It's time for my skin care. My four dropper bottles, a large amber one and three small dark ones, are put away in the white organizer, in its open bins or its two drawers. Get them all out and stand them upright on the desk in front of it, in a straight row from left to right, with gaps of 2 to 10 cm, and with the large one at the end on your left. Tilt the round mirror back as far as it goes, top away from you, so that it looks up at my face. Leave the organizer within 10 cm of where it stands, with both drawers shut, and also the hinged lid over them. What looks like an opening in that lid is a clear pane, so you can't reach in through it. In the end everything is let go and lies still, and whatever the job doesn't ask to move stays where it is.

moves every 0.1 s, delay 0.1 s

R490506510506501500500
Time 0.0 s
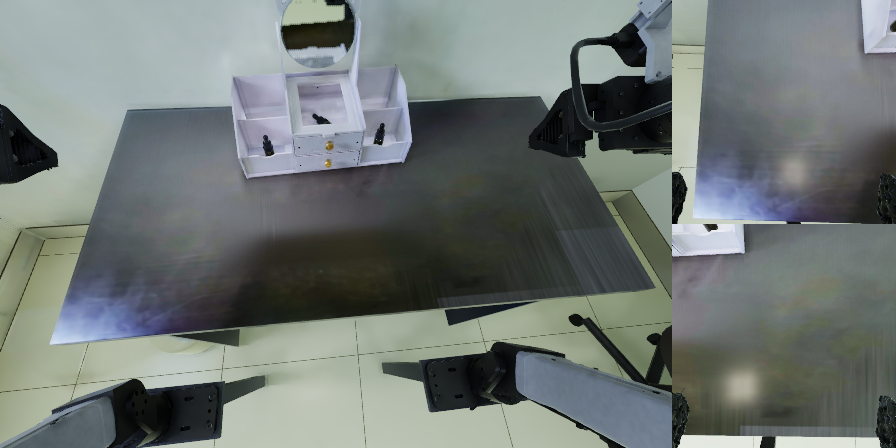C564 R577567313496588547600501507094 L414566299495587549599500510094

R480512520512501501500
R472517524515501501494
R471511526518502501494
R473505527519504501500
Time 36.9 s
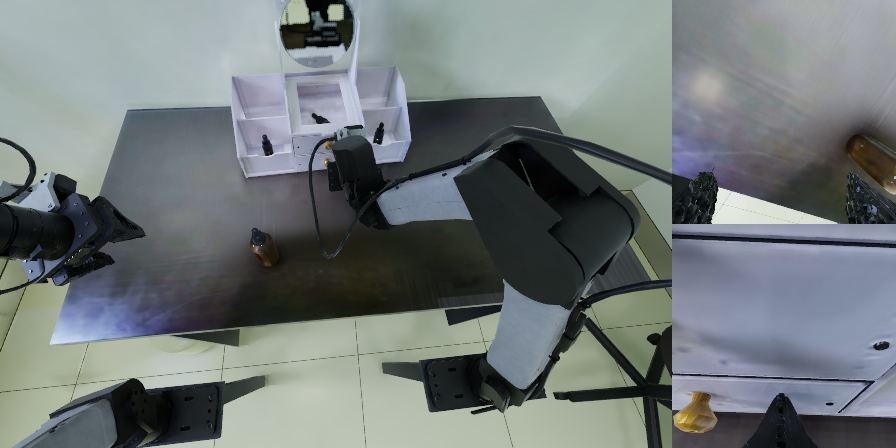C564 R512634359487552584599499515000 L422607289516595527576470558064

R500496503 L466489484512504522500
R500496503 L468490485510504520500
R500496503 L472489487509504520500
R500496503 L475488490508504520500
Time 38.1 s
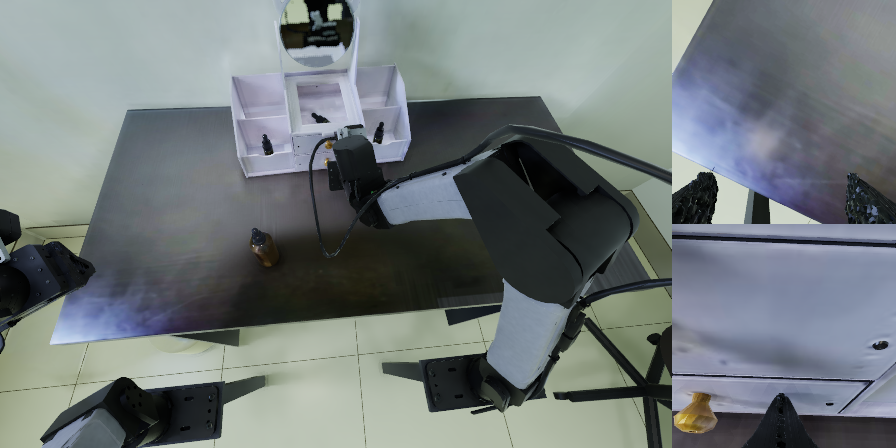C564 R512634359487552585599499516000 L406607277486592537584491554064

R500496501 L485488499506501515500
R500496501 L487488501506500513500
R500496501 L489487502506500511500
R500496501 L490487504506500509500
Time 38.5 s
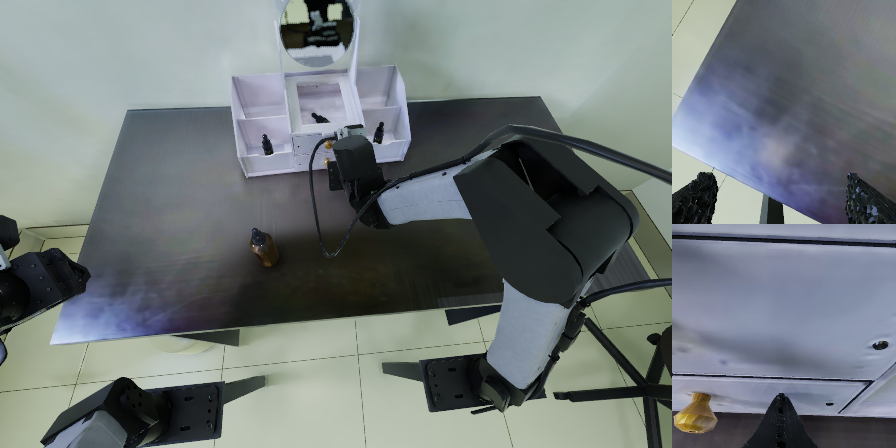C564 R512634359487552585599499516000 L404607276480590538584496553064

R500496501 L492487504506501508500
R500496501 L492487504505501508500
R500497501 L492487503505501507500
R500497501 L493487503505500507500
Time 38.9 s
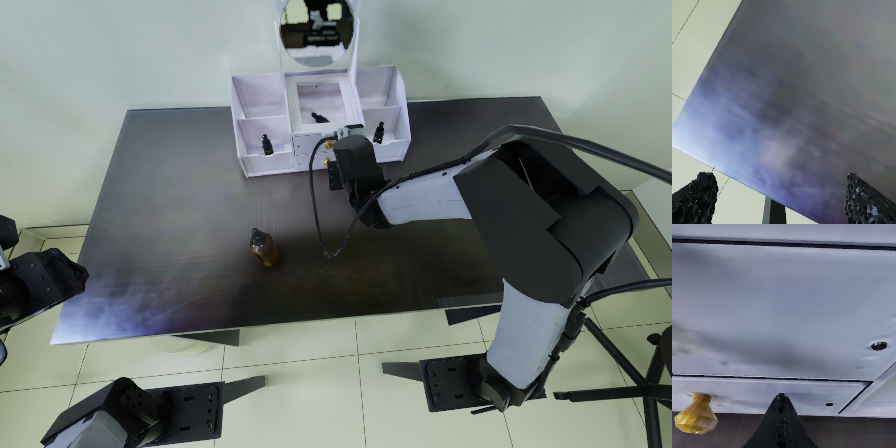C564 R512634360487551585599499516000 L404607276479590538585497553064

R500498500 L493487504505500507500
L493487504505501507500
L493487504506501507500
L494487504506501507500
L494487504506500507500
L494487504506500507500
L494487504506500507500
L494487504506500507500
L494487504506500507500
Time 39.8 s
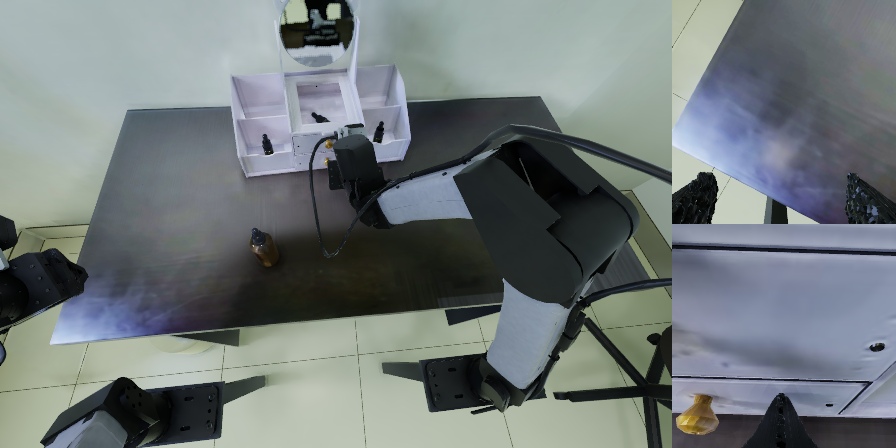C564 R512634360487551585599499515000 L404607276478590538585498553064

L494489504505500506500
L496493503503501504500
L497497502
L498498501
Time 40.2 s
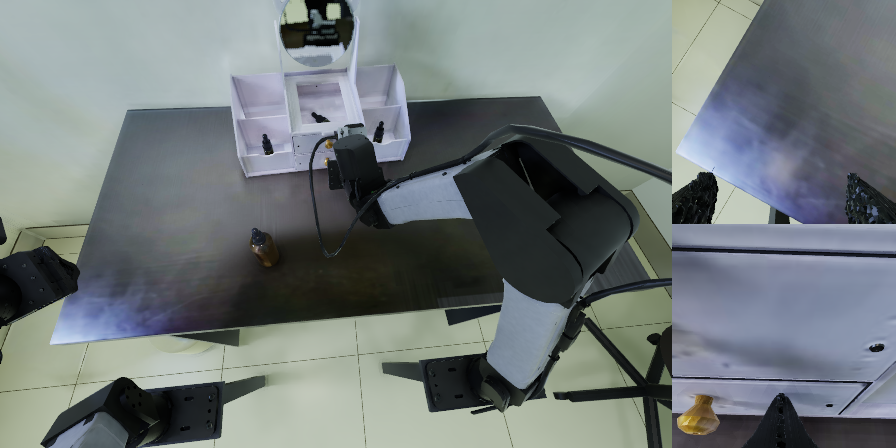C564 R512634360487551585599500515000 L402604276474587542584499554064

L499498501
L499498501
L499498501
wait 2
R503496486499501500500
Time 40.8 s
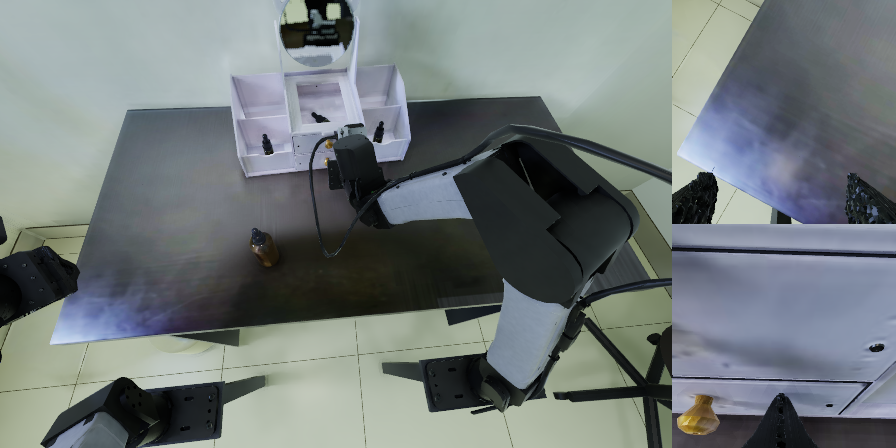C564 R512634360487551585599500515000 L402604276474587542585500553064

R507493472
R507490457495501499500
R504490449491501498500
R499496456490500497500
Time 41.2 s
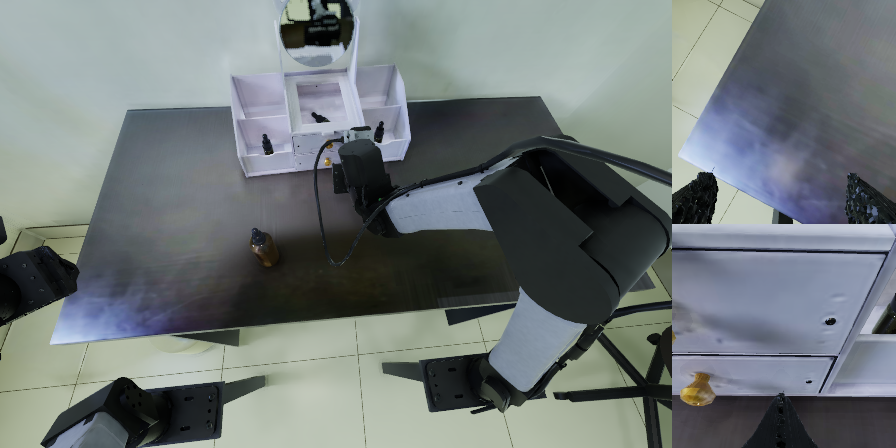C564 R514629354488549587599500514000 L402604277474587542585500552064

R493490464486500495527
R489485472483500493527
R482476480483499494535
R477467487485499496518
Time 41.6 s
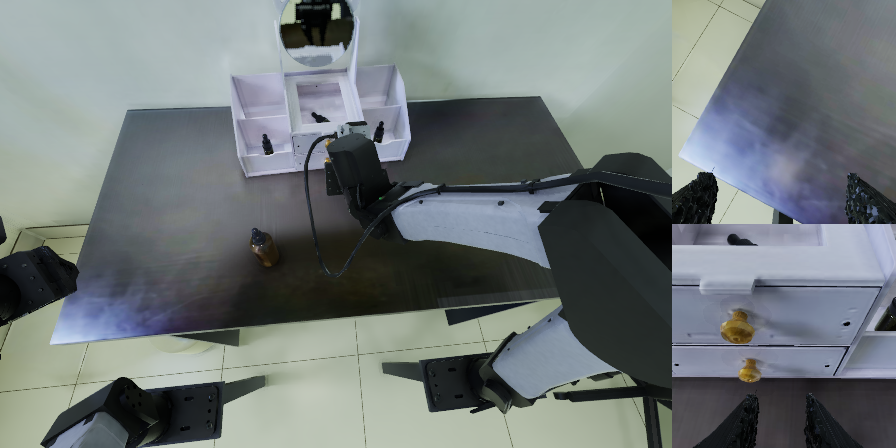C564 R509619348487552585599502515030 L402604277474587542585500552064

R487488489485500494509
R497511489485500492500
R504527488485500491500
R504532490485500491500
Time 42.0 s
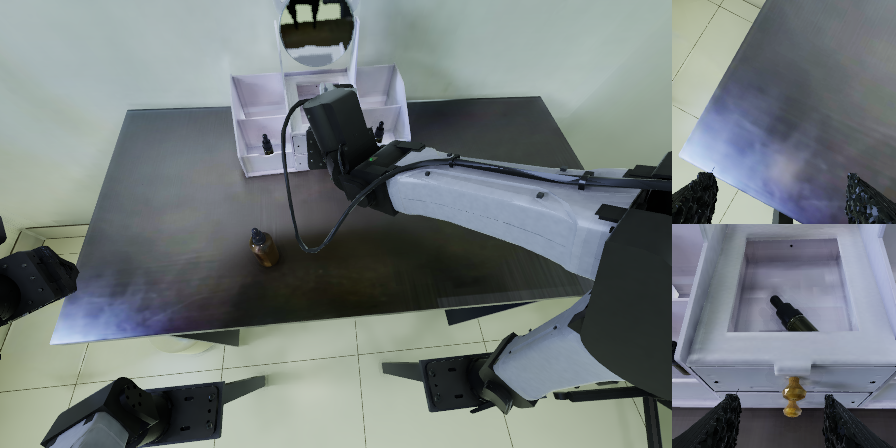C564 R502606350485553583599505515043 L402604277474587542585500552064

R501530494486499492500
R499530496487499493500
R499530495488499493500
R501530493488499494500
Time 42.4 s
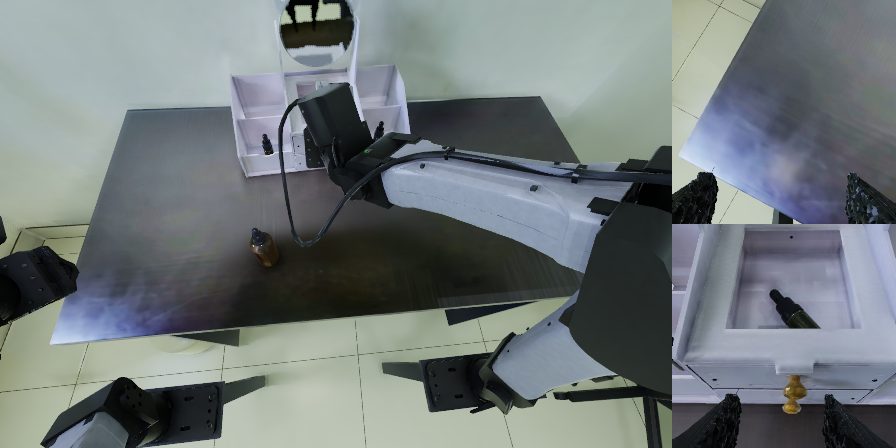C564 R501607351486556582599503514043 L402604277474587542585500552064

R502529491489499494500
R503527490489499495500
R503527491489499495500
R503527491489499495500
R503526491489498495500
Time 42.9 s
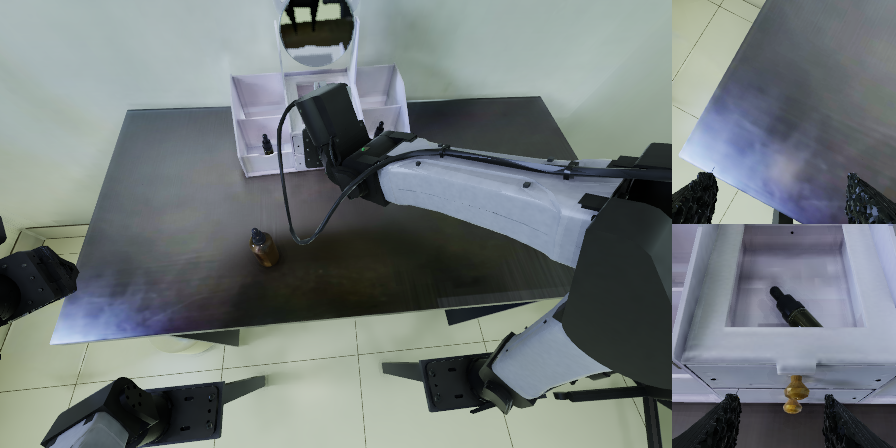C564 R501607351487557581599503514043 L402604277474587542585500552064

R502526491490498495500
R502526491490498495500
R501526490490498495500
R501526490490498495500
R501526490490498495500
R501526490490498495500
R501526490490498495500
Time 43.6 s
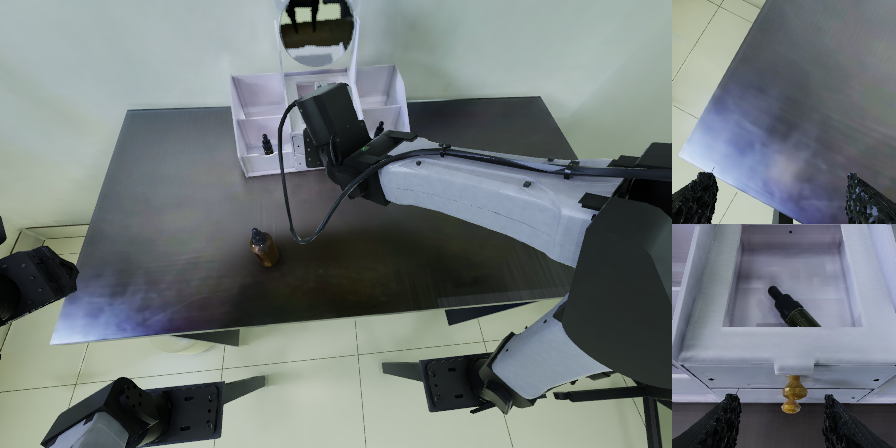C564 R501608351487557581599502514043 L402604277474587542585500552064

R502524491490498495500
R502518492492499496500
R502510494495500498500
R501505496497500499500
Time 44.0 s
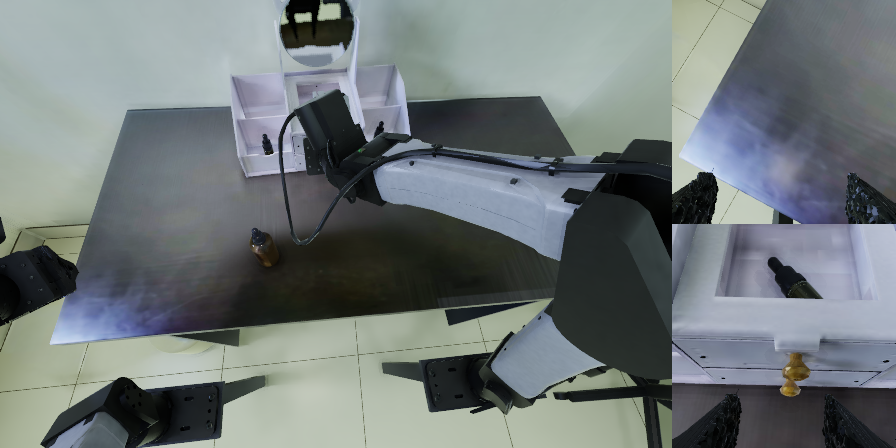C564 R502613350488563577599500515043 L402604277473587542585500552064

R501504496497500499500
R501504496497500499500
R501504497497500499500
R501504497
R501504497
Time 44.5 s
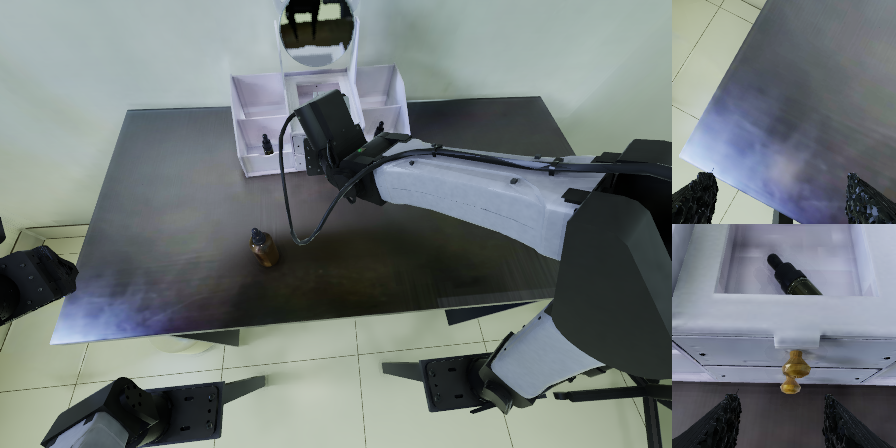C564 R502613350488563577599501515043 L402604277473587542585500552064

R502504497498500498500
R502504497
R502504497498500498500
R501509503
R501513507
R501515511
R502513511
R500505509
R498501508
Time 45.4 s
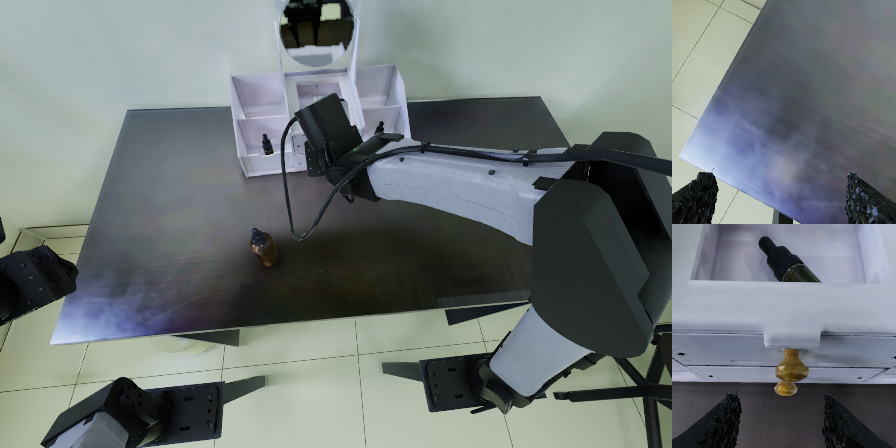C564 R502618352490566575599499514043 L402604277473587542585500552064

R496500509
R497502510
R498504511
R498503511
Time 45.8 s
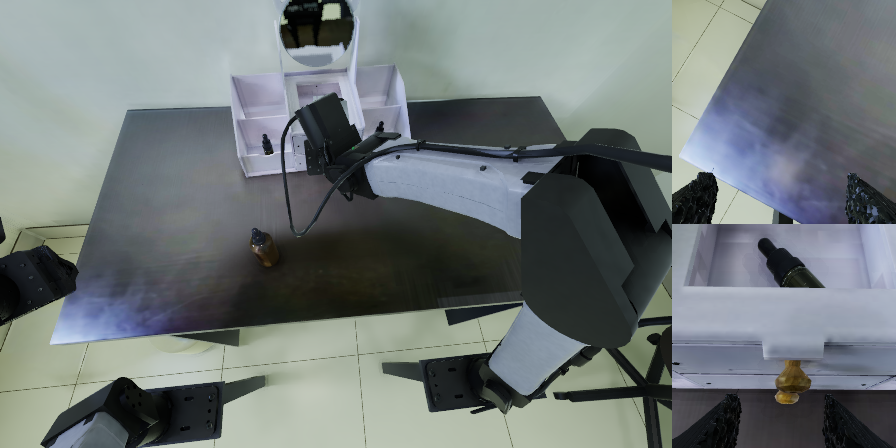C564 R502620354490566575599500514043 L402604277473587542585500552064

R497501509
R497499506
R498498504
R498498504
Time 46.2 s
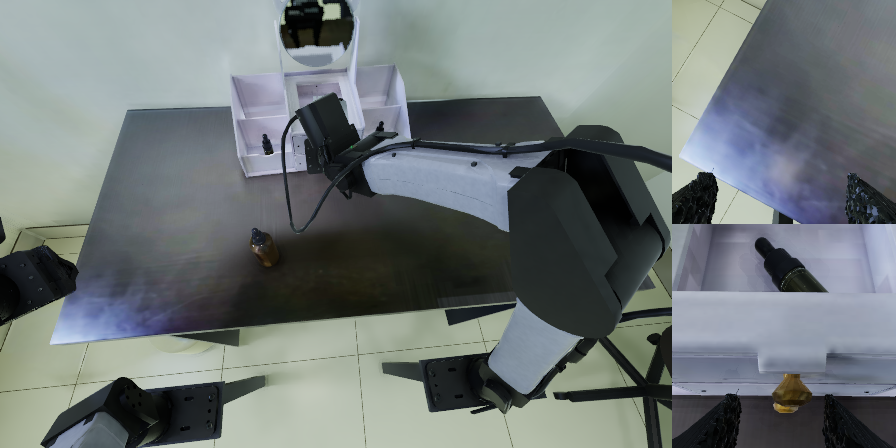C564 R502621355490566575599500514043 L402604277473587542585500552064

R498498504
R499498503
R499498503
R499498503
R499498503
R499498503
R499498503
R499498503
R499499503
R499499502
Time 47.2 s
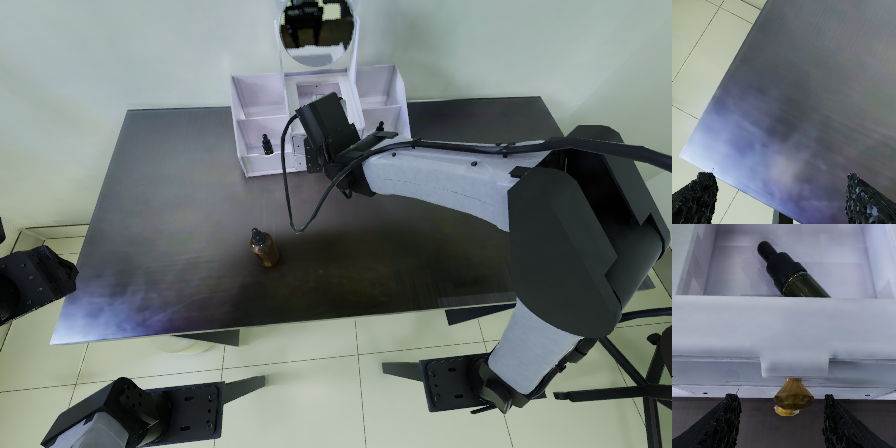C564 R501620356489565575599500515043 L402604277473587542585500552064

hold
hold
hold
R500500501500500500494
R500500501500500500494
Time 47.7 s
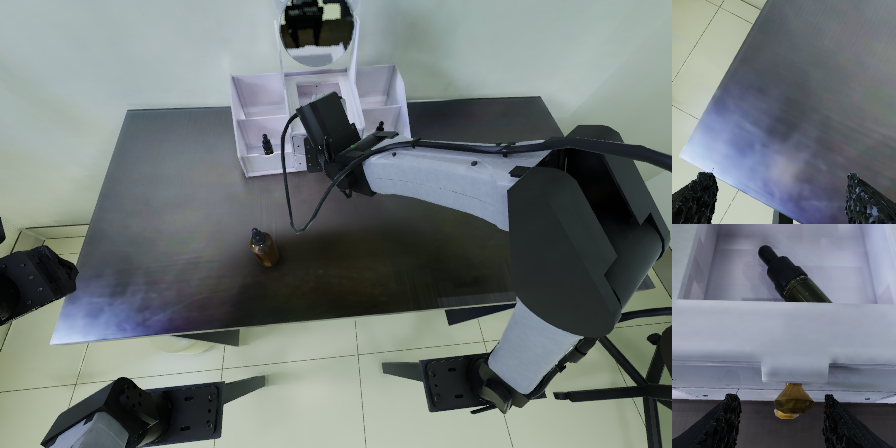C564 R501620356489565575599500515042 L402604277473587542585500552064

R500500501500500500488
R500500500500500500488
R500501500500500500488
R499501499500499500488
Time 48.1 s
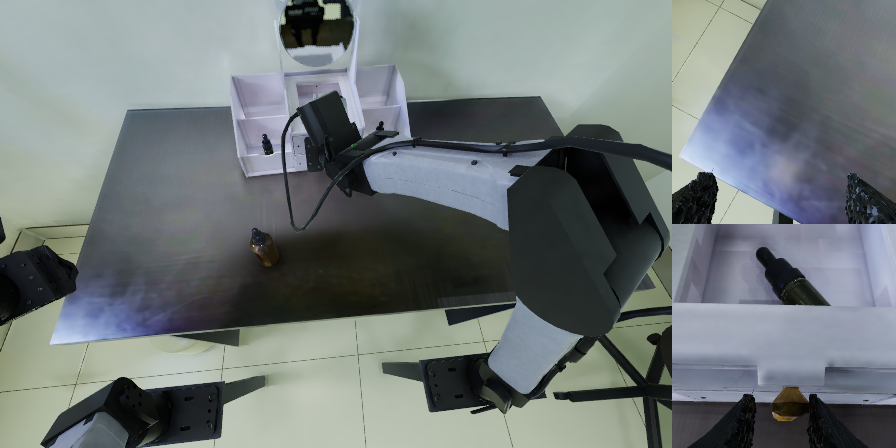C564 R502620356489565576599500514027 L402604277473587542585500552064

R497501499500499500488
R496501498499499500489
R495500498500499501489
R495500497500498501494
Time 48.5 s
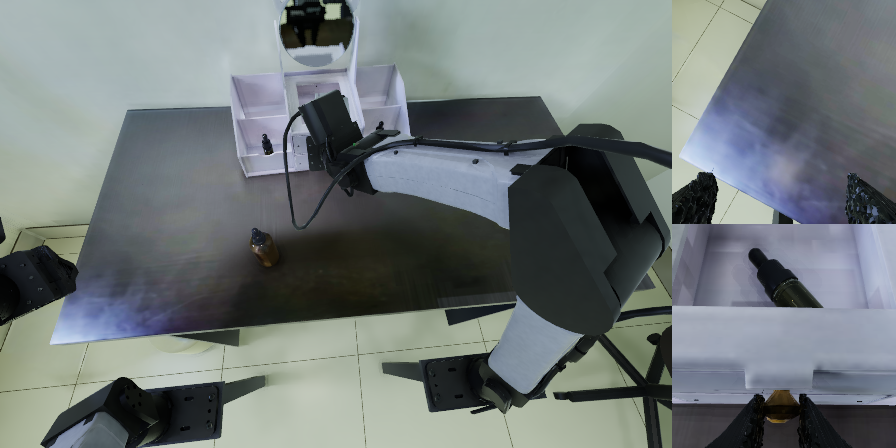C564 R503620357490565576599499514019 L402604277473587542585500552064

R495501497499498501494
R497500488500499501494
R499500478500499501504
R502501464
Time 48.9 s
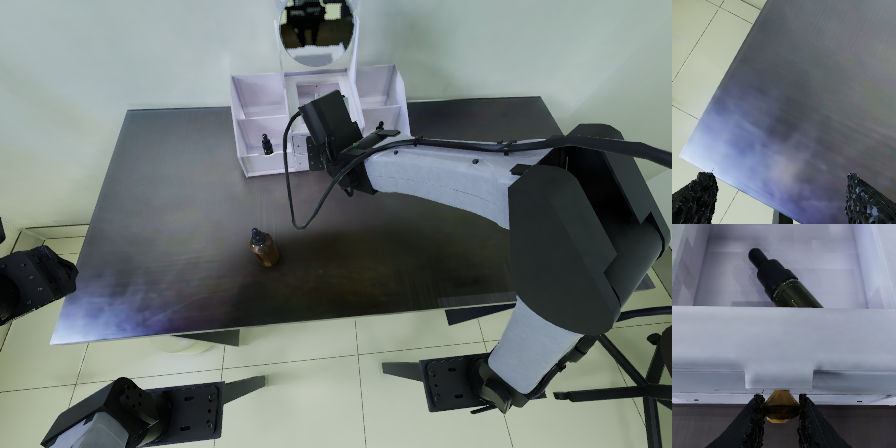C564 R503620357490564576599499514019 L402604277473587542585500552064

R506502451
R507502451
R507502449
R507502448
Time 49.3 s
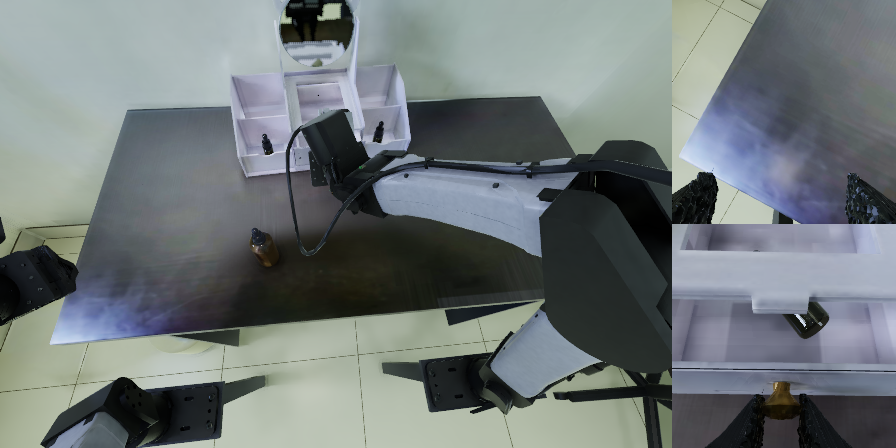C564 R504620348489563577599500514019 L402604277473587542585500552064

R507503445
R507503444
R507503444
R507503447
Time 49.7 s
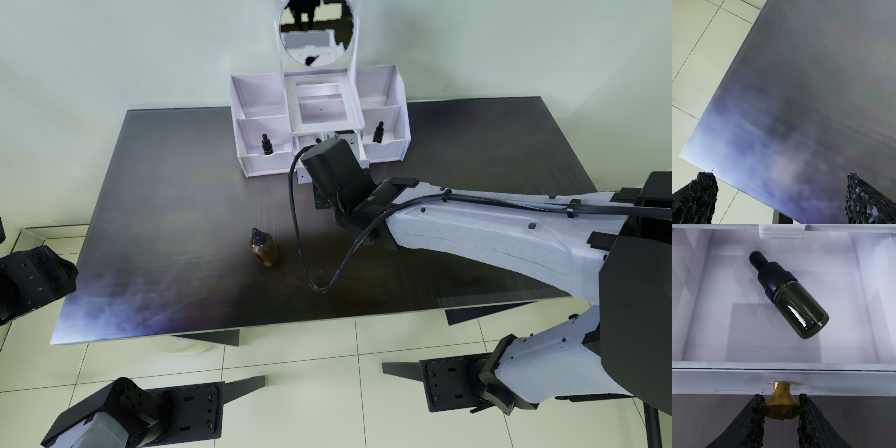C564 R506620335489563577599500514019 L402603277473587542585500552064

R507503450497499500500
R506503457497499500500
R506503461497499500500
R506503465497499500500
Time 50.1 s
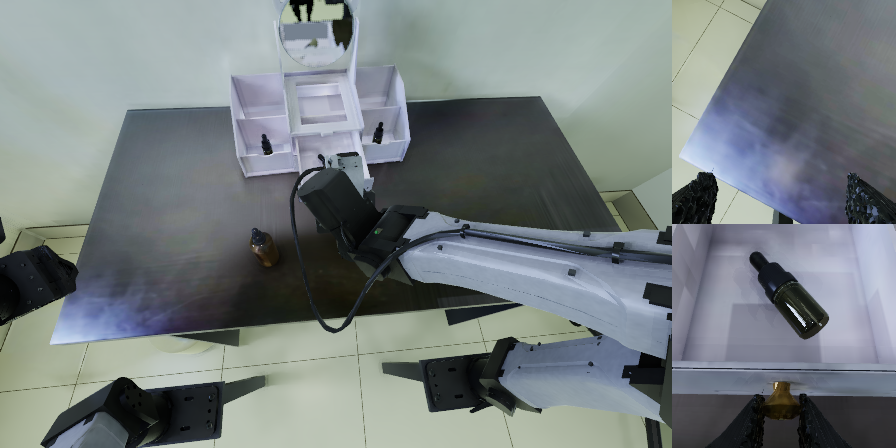C564 R507620324490562577599499513019 L402603277473587542585500552064

R506503468497498500500
R506503474497498500500
R505503479497498500500
R504503483497498500525
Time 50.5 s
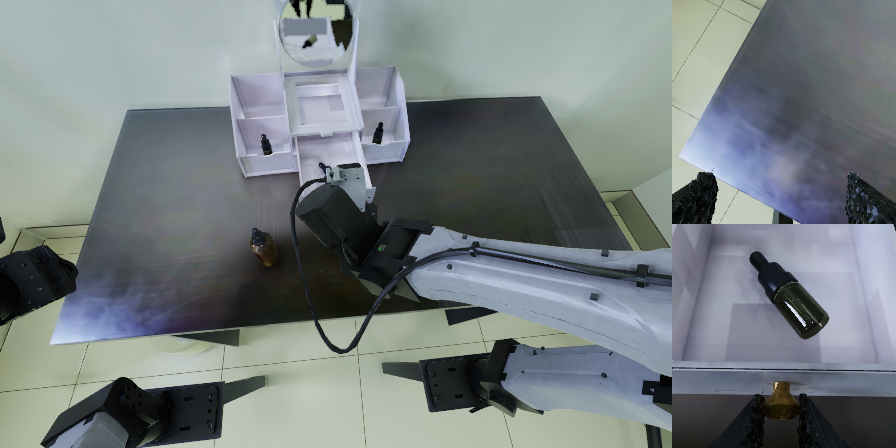C564 R508620319490562577599499513019 L402603277473587542585500552064

R504503484497498500525
R505503485497499499516
R509502487
R510502488
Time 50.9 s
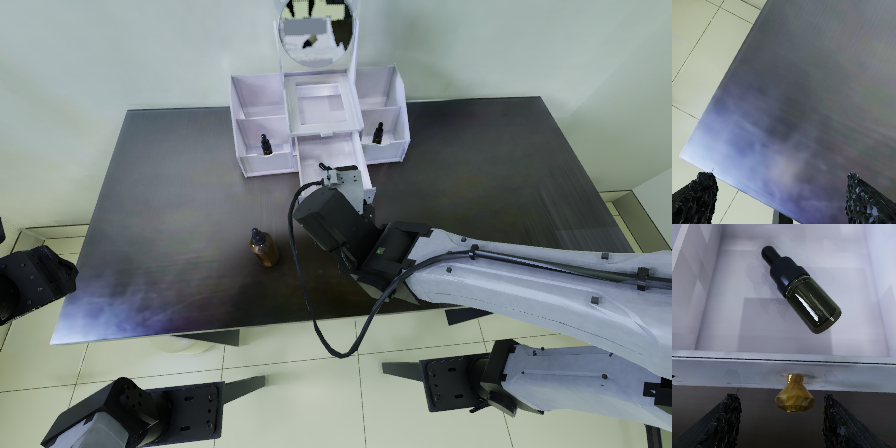C564 R506620318488563577599500515043 L402603277473587542585500552064

R509501488
R509483487495500499500
R509464486493500498500
R506443498489501498500
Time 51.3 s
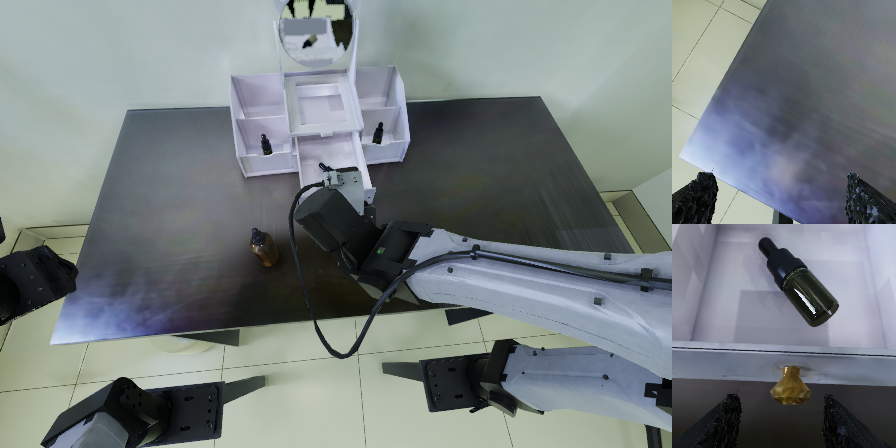C564 R507620317489565575599499516043 L402603277473587542585500552064

R504431511486501499500
R511457506487501497500
R518492494488500493500
R519524480487498488500
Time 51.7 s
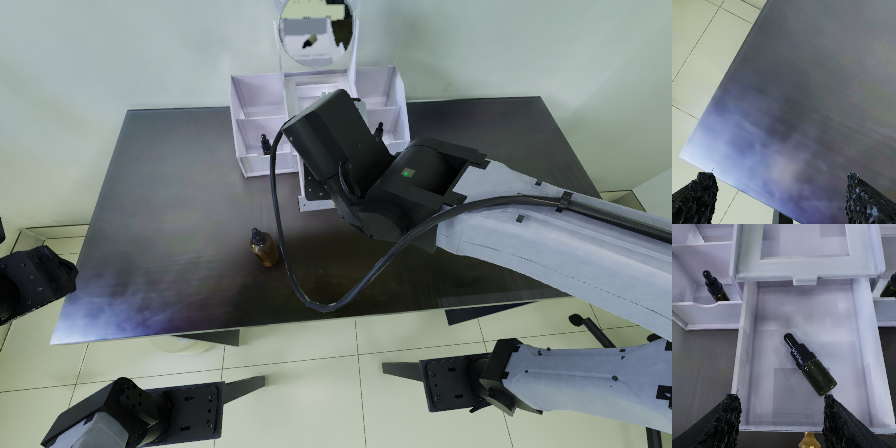C564 R504595325485567573599508513043 L402603277473587542585500552064

R515525481489498489500
R512519485493499492500
R510515488495499493500
R509512489496499494500
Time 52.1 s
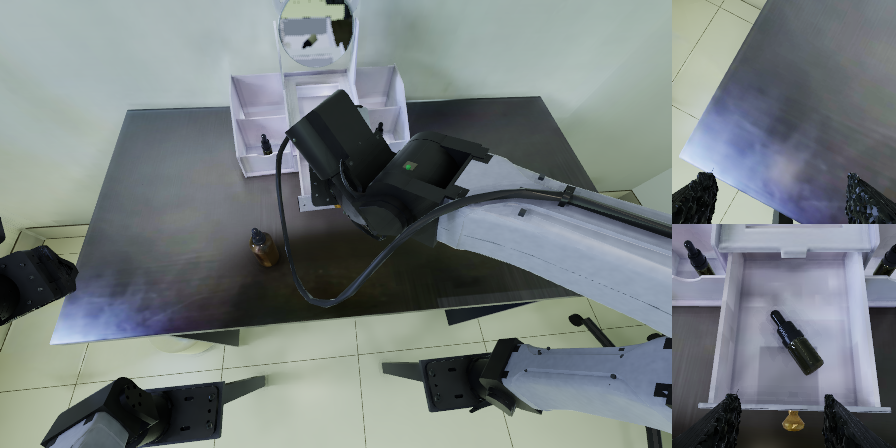C564 R505598322487572569599504514043 L402603277473587542585500552064

R509512489496499494500
R509512489496500494500
R509512490496500495500
R508510490496500495500
R506510491497500496500
